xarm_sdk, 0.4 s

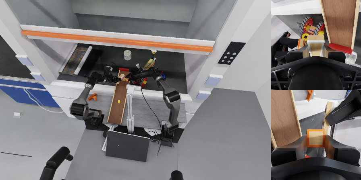R 287 86 189, 2 86 -51, -7 51 86, 31. L 264 160 184, 53 -61 -59, 41 79 -45, 31. Camera -461 -101 1108, 57 10 -82, 17 -98 1
right.set_servo_cartesian([286.6, 85.9, 189.5, 120.9, 4.0, -178.9])
right.set_gripper_position(305)
left.set_servo_cartesian([263.9, 160.4, 184.1, -142.7, 42.0, 179.6])
left.set_gripper_position(308)

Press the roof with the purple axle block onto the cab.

right.set_servo_cartesian([288.2, 87.6, 187.3, 120.9, 4.1, -179.1])
right.set_gripper_position(152)
left.set_servo_cartesian([263.8, 160.2, 184.1, -142.7, 42.0, 179.6])
left.set_gripper_position(158)
